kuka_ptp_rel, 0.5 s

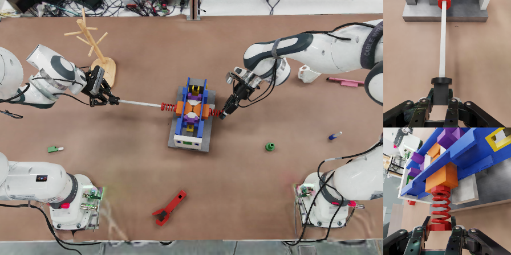R joints 9 24 24 -127 53 124 -77, 314 -116 102, -54 58 -61, 70 -10 -71, 34. L joints -1 2 -7 -149 -50 140 133, 392 388 102, -8 -51 -86, -99 15 1, 24. Camera -86 22 1039, 34 0 -94, -1 -100 0

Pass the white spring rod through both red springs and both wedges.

R: PTP_REL {A1 0.00, A2 0.00, A3 0.01, A4 0.00, A5 0.05, A6 0.00, A7 0.00}
R: GRIP(0.0)
L: PTP_REL {A1 -1.00, A2 -0.10, A3 -0.95, A4 -0.20, A5 -1.09, A6 0.80, A7 -0.80}
L: GRIP(0.2)
